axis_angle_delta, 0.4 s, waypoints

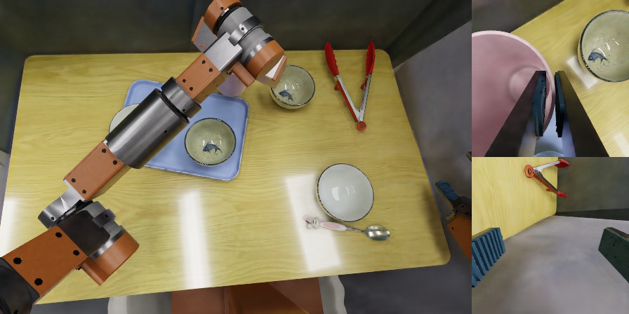R 303 -387 138, 92 0 -39, 39 0 92, 88. L 569 14 121, 37 -24 -90, -53 -85 1, 7. Camera 207 105 629, 30 -9 -95, -8 -99 7

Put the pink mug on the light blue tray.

left position: -4.2 8.5 0.1; rotation: 0.00 0.00 -1.00 20.4; gripper: 0.0
